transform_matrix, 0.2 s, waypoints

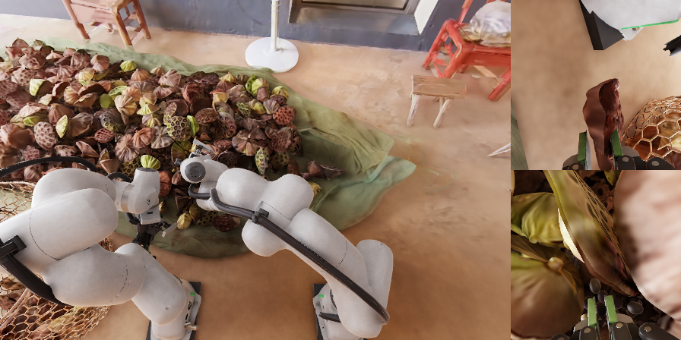R 541 320 112, 56 32 -76, -15 -87 -48, 11. L 155 442 85, -63 15 -76, -74 17 65, 23. Camera -144 -5 1153, 54 1 -84, 2 -100 -1
right matrix: 0.811 -0.154 0.565 0.541 -0.387 -0.866 0.319 0.320 0.440 -0.477 -0.761 0.112; gripper: 0.011
left matrix: -0.226 -0.742 -0.631 0.155 -0.974 0.167 0.152 0.442 -0.008 0.649 -0.761 0.085; gripper: 0.023

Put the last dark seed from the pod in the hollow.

right matrix: 0.810 -0.154 0.566 0.541 -0.387 -0.865 0.318 0.320 0.441 -0.477 -0.760 0.112; gripper: 0.000
left matrix: -0.225 -0.745 -0.628 0.149 -0.974 0.167 0.151 0.443 -0.008 0.646 -0.763 0.078; gripper: 0.000
